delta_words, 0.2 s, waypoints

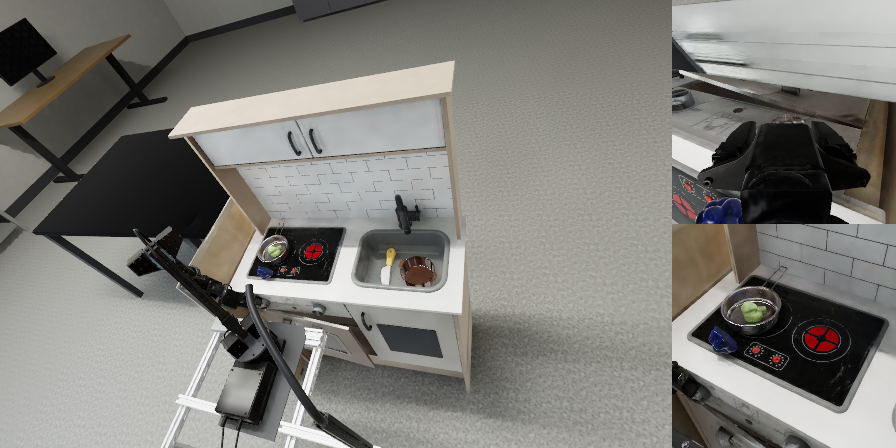R -517 796 496, 48 88 1, -85 46 24, 55. Camera 766, -24 72 66, 95 32 0

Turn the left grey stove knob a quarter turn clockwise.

R right 4 down 16 away 2 ccw 1 tipright 2 open 1
